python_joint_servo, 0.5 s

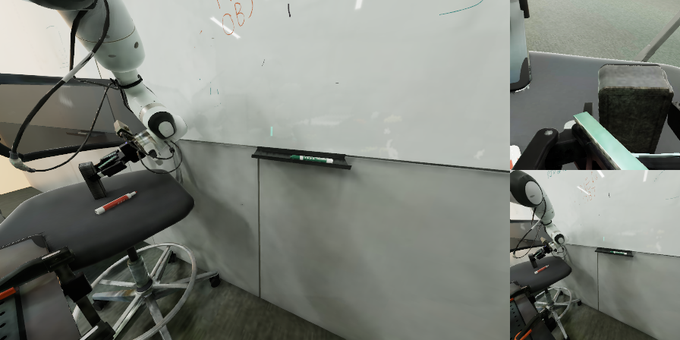R joints 14 55 22 -87 27 91 31, 334 423 91, -88 26 -40, 24 96 11, 69. Camera 249 -316 302, 75 55 -38, 59 -81 -2
arm.servo_j([0.239, 0.956, 0.383, -1.514, 0.475, 1.587, 0.548])
arm.gripper.move(0.069)

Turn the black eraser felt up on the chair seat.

arm.servo_j([0.240, 0.949, 0.385, -1.520, 0.476, 1.586, 0.535])
arm.gripper.move(0.089)
